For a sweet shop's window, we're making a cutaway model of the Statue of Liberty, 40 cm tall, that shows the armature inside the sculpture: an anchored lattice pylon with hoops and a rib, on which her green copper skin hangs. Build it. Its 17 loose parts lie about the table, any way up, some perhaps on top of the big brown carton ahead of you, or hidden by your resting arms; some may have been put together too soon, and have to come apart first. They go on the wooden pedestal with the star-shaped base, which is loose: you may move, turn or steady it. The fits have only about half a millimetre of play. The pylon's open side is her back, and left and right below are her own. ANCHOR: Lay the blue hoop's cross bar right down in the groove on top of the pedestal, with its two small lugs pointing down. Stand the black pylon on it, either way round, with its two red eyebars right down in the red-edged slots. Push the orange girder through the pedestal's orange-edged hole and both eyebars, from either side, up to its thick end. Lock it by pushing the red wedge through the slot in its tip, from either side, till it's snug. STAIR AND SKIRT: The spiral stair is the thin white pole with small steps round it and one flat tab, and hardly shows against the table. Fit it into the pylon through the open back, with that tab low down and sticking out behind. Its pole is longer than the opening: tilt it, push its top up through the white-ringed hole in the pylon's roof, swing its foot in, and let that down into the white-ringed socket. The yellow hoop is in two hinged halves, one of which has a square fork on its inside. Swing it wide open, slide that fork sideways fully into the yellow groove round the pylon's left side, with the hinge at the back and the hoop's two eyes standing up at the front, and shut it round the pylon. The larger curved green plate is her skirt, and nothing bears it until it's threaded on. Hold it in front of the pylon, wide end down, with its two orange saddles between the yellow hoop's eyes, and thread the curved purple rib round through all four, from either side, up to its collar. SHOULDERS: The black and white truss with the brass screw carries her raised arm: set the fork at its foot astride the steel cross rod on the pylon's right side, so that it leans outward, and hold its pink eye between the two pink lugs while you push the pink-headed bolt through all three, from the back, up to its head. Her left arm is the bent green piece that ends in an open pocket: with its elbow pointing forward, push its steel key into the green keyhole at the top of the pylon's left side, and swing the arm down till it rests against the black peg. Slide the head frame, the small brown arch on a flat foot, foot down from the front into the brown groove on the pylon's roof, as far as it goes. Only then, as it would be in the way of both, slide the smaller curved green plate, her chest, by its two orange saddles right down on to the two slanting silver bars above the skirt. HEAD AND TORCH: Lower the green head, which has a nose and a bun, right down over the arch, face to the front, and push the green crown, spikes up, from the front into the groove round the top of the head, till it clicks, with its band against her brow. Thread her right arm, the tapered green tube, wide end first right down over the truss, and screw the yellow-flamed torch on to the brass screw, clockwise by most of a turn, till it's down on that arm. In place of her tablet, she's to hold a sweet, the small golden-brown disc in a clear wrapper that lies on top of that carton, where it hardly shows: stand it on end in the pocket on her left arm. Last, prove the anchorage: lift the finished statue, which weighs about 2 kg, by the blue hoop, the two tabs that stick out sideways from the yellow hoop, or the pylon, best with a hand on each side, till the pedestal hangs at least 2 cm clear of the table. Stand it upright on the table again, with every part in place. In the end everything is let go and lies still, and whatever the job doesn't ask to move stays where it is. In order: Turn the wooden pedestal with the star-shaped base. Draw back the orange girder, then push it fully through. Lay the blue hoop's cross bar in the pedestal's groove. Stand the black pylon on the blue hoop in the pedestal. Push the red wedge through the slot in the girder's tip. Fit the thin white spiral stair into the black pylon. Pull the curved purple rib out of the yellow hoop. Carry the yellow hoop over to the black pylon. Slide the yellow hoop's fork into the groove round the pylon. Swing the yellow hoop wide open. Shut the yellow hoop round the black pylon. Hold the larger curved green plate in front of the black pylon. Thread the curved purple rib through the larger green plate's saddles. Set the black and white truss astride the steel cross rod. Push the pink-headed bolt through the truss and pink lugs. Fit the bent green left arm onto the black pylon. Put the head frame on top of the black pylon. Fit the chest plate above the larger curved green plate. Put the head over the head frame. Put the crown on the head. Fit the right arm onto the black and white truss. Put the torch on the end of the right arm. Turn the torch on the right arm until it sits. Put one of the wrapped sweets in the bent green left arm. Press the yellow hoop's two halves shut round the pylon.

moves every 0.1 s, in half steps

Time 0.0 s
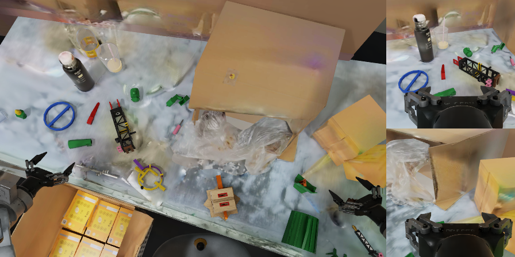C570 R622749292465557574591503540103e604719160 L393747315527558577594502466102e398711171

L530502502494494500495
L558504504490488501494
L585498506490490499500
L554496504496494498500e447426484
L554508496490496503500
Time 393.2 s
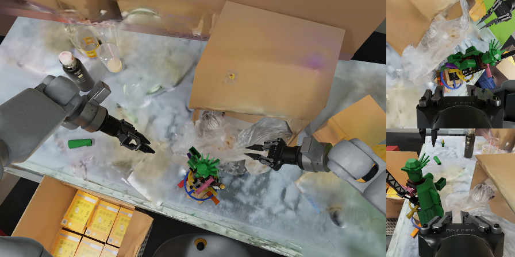C570 R542727312429565528534497594017e653664225 L470721314564575482539448424047e414604262

L465514509510498503500e460510477
L469512510512498501500
L453522515518500505500
L437528517521496507500
L466516506510498503500e466512476
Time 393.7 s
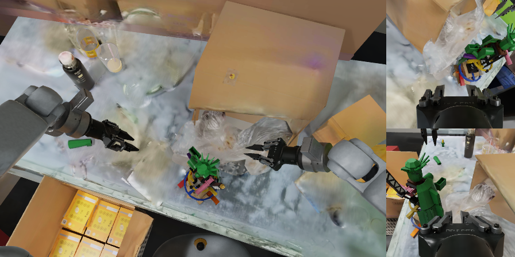C570 R542727312429565528534497594017e653664225 L457727317561579495543461418047e405606256

L466514506510500503500e462518477
L453522517516500505500
L441528518520498505500
L467516510512498503500
L467516508508500503500e468522478
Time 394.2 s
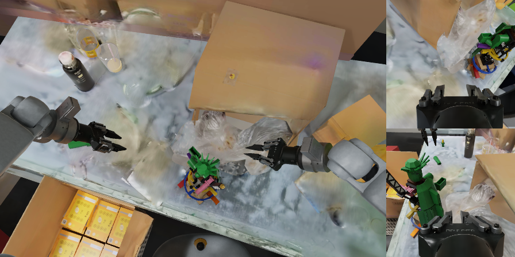C570 R542727312429565528534497594017e653664225 L446733320558582505544474414047e397610251

L451524516512502505500e460532475
L439530520516498505500
L467516512510500503500
L467520508506502504500
L453528515508504505500e475534494
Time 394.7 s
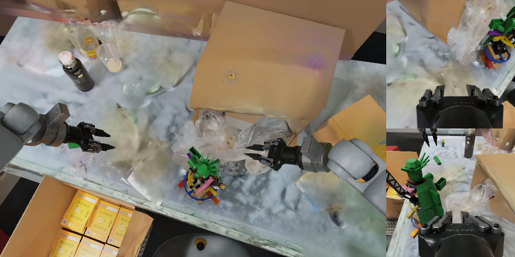C570 R542727312429565528534497594017e653664224 L434739324554583512543485411047e391616248

L439538516510504505500e469544492
L465520515506502502500
R496486476496492504500 L467520514504504504500
R492472450491486509500 L455530517506508504500
R492464446491484511500 L441542516504508506500e489538515
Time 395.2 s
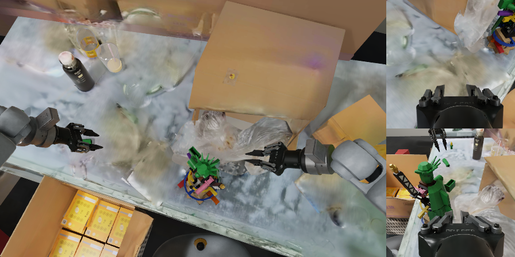C570 R541724305425564519527503596017e653663222 L422748327552584514539491408047e388624249

R496476470496492506500 L463524511e490526505
R496478470496492506500 L467520514502504502500
R493470452493486509500 L457532517502508504500
R492464446491484509500 L441544516502510506500
R494478470496490506500 L465524513502506504500
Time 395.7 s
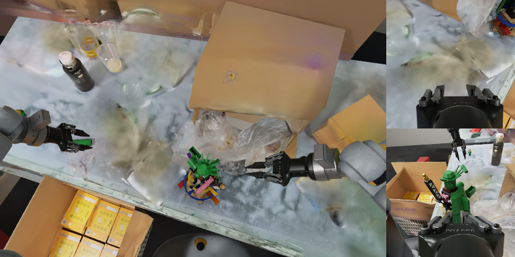C570 R539718294420559507516511598017e654662219 L411757329550586512533494406047e387632254

R494478468496490506500 L463524515502506504500
R492470450491486509500 L455532517502510506500
R492464444491484511500 L441544516501510508500
R496478470496492506500 L465522513502504504500
R496480468496492506500 L465522515502504504500
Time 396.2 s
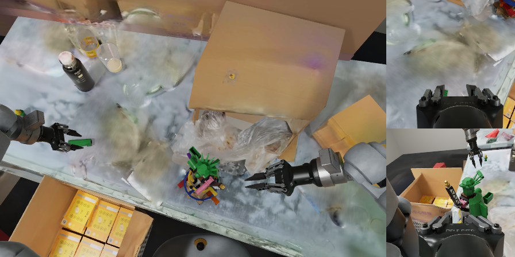C570 R537712283416553495505518598017e654661216 L401765332547587510527497404047e389639260

R493470452493486509500 L455534517502510504500
R492468448491484509500 L447540516502510506500
R496478468496490506500 L461522517502504504500
R497490490 L471516514502504504500
R500496500 L475518514502506504500
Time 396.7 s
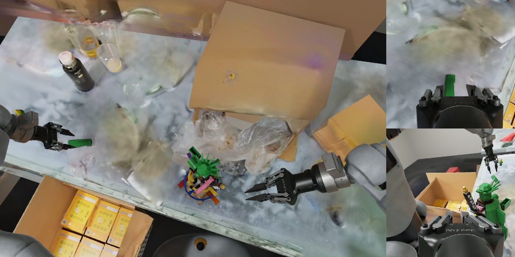C570 R536707275414549485496522597017e654661215 L391772335545589509521499402047e391649266

L477518510
L479514512500504502500
L483510509
L489508509
L490506507502502502500
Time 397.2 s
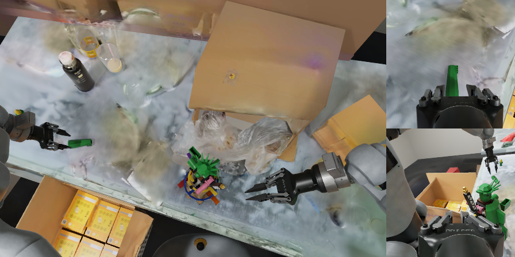C570 R536707275414549485496522597017e654661215 L386776336544590508518499402047e393655268

L494506506
L496504506e496518496
L496506504e496520496
L494504506500502500500
L494502504
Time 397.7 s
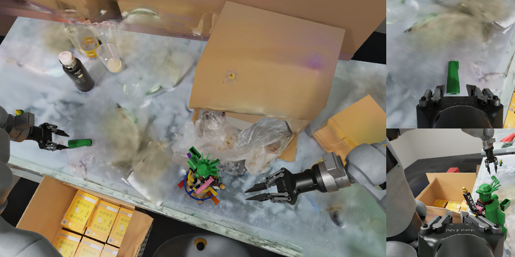C570 R536707275414549485496522597017e654661215 L384778336543590507517499401047e392659268

L501498508
L504498504
L506500502
L506500502
L504498504
L504498504
L504498504
L504498504
L506498504
L506500502
L506500502
L506498502
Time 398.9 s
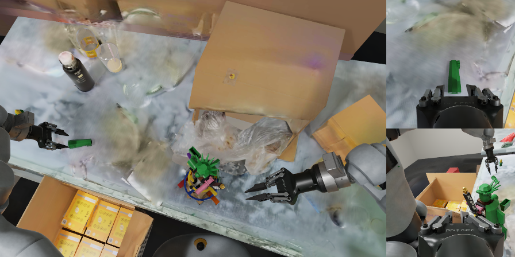C570 R536707275414549485496522597017e654661215 L384778336543590507516500401047e393659269

L506498502
L504498504
L504498504
L504498504
L504498502
L504498502
L504498504
L504498504
L504498504
L504498502
L504498502
L504500502
L504498504
L527516506
L545530509502500498500
L546530503
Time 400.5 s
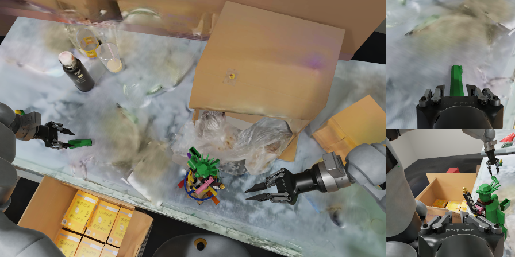C570 R536707275414549485496522597017e654661215 L389781338543590508517501401047e394660270

L532528500
L524526502
L524524502
L518516503
L514512503e496510496
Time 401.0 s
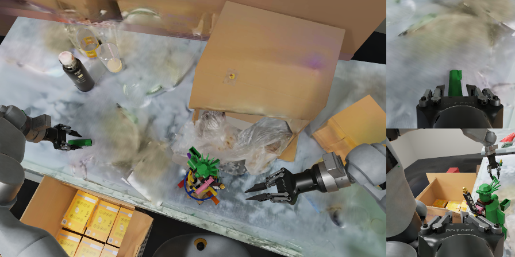C570 R536707275414549485496522597017e654661215 L393787338543590507516500401047e395662271

L512512503e496512494
L512512505
L508512503
L510512505
L510510505
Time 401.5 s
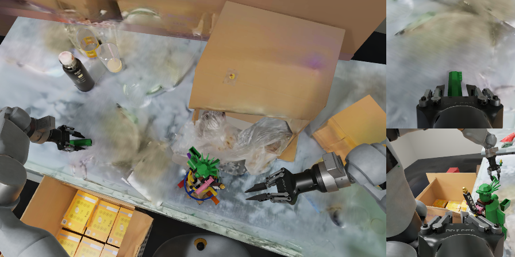C570 R536707275414549485496522597017e654661215 L395790338543590507516500401047e395664271

L506504506502500498460
L504500504502498498460
L502498504500498500465
L504498502500500500474
L504498502500500500474
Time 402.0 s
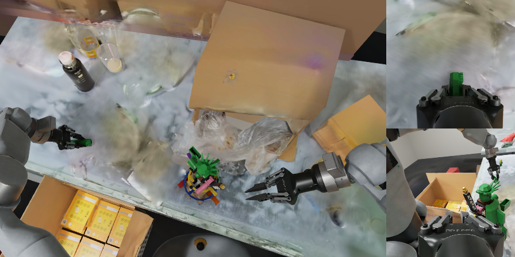C570 R536707275414549485496522597017e654661215 L396790339544590508517501401027e395665271

L504498502500500500474
hold
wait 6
L500478500
L498458498
L512442493504504498490
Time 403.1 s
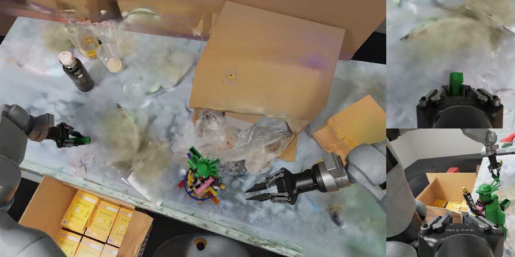C570 R536707275414549485496522597017e654661215 L396784339543590509516502401027e394659269

L529440484506508496490
L557434478509514491490
L572432471511518489490
L586430466511520487490
L590428464511522487490
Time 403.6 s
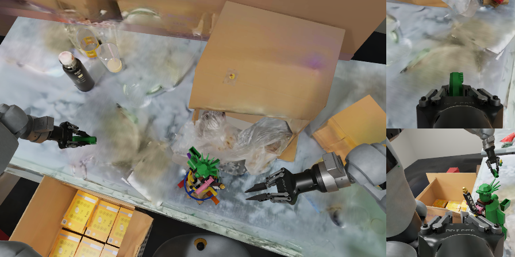C570 R536707275414549485496522597017e654661215 L409767334550586511503511401027e387643259

L592428465513522487490e468466438
L590428468513522487490e467476436
L594426469515522485490
L594422471515522487490
L590424468515522487490
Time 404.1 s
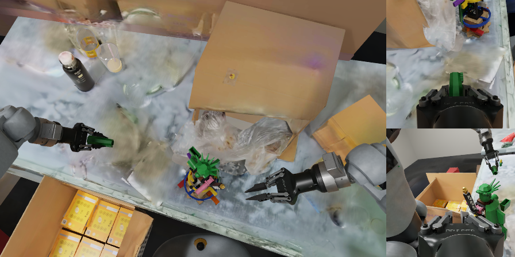C570 R536707275414549485496522597017e654661215 L431748326560579511485524404027e380636244

L588426466513522489490
L588428466513522489490
L588428466513522489490
L588428466515522487490e483512461
L588426466515520485490e483516465
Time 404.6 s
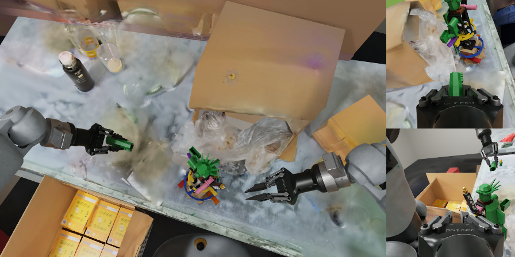C570 R536707275414549485496522597017e654661215 L452730318569571508471538412027e376636234

L588428464513514479490
L587430462510512477490
L587436460508504469490
L585438460506496466490
L573452457502492466490
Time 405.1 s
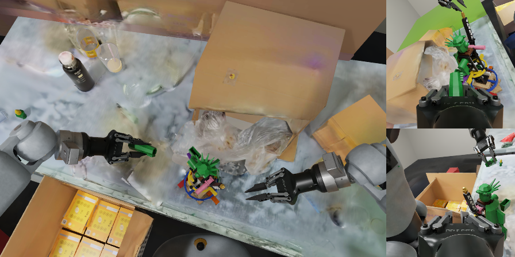C570 R536707275414549485496522597017e654661215 L472714309585552511480551416027e372644223

L565460459502492466490
L542476473500494478490
L540476473498494478490
L550468472500490470490
L540478473498494478490
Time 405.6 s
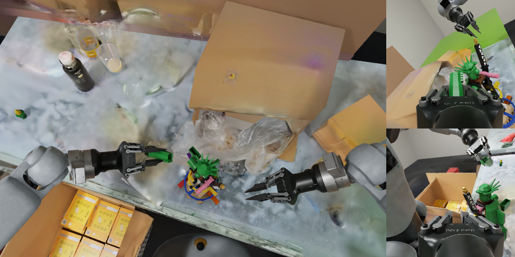C570 R536707275414549485496522597017e654661215 L484706303593530519500554416027e370656214

L542478469498494478490
L550468472500490470490
L540482471498494478490
L540480471499494480490
L548468471500490472490
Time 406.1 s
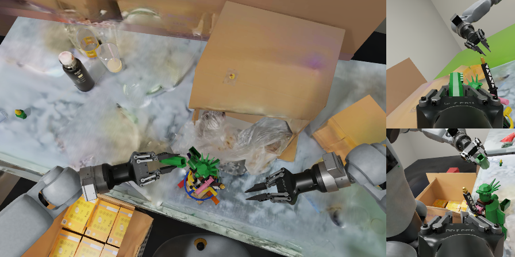C570 R536707275414549485496522597017e654661215 L495699298596510527518552417027e369660210

L540478469498496478490
L540480469498496478490
L548472471500490472490
L540482467496496478490
L542480467496498478490
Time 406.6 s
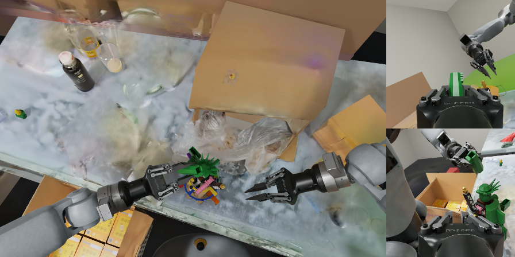C570 R536707275414549485496522597017e654661215 L505693291594489533534547419027e371653221

L548472473498490472490e519490593
L540480469496496478490e512508561
L540478469496496478490
L546468475500490472490
L540476471498496478490
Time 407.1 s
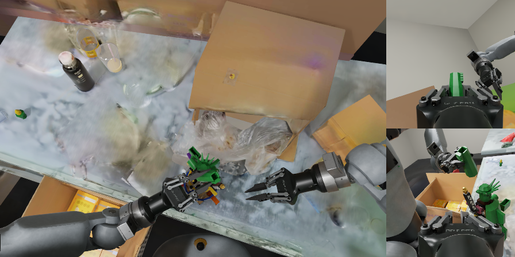C570 R536707275414549485496522597017e654661215 L515686285586469540550537422027e376656243

L532484478497496482490
L531482484499494480490
L532482478499496480490
L523488484499496486490
L513492491499498492490
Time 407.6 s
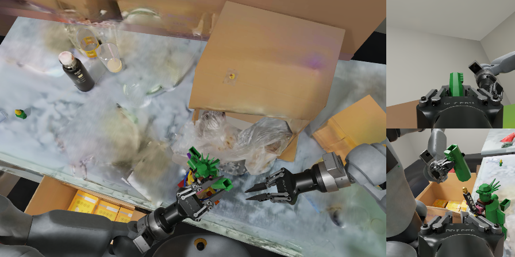C570 R536707275414549485496522597017e654661215 L522682281579458544558529424027e384667257

L512500493499498492490
L512506495499496492490
L512512495499498492490
L510510497499498492490
L512512497499496492490
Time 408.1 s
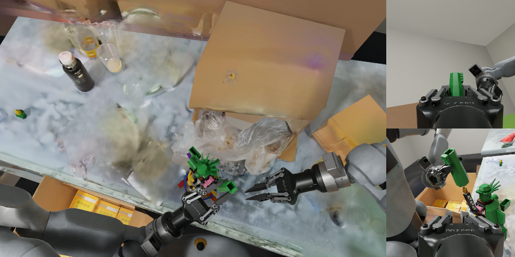C570 R536707275414549485496522597017e654661215 L525684279575452546562525425027e389675262

L512510497499496492490e514548503
L508508497e503536490
L502504500
hold
hold
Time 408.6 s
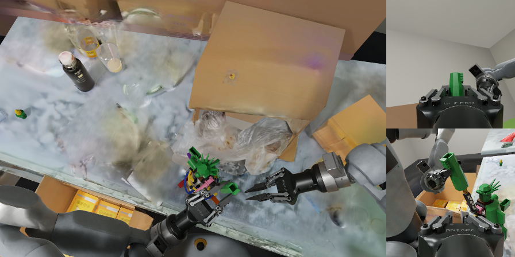C570 R536707275414549485496522597017e654661215 L526685279573450547563522426027e391681262

hold
L498504504
L498508504
L498506504
hold
hold
